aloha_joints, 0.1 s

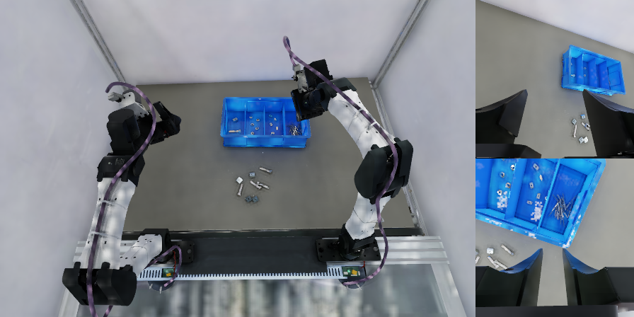R joints 16 105 100 -53 0 -1, 425 -181 188, 50 16 -85, 30 -95 0, 30. L joints -2 56 59 -25 7 -23, 332 267 300, 92 -14 -37, 2 -92 39, 84. Camera -149 21 952, 47 3 -88, -1 -100 -4
[-0.032, 0.977, 1.022, -0.433, 0.118, -0.394, 1.00, 0.278, 1.834, 1.738, -0.924, 0.008, -0.023, 0.35]

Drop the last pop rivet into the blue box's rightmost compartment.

[-0.032, 0.977, 1.022, -0.433, 0.118, -0.394, 1.00, 0.277, 1.843, 1.743, -0.922, 0.008, -0.023, 0.36]
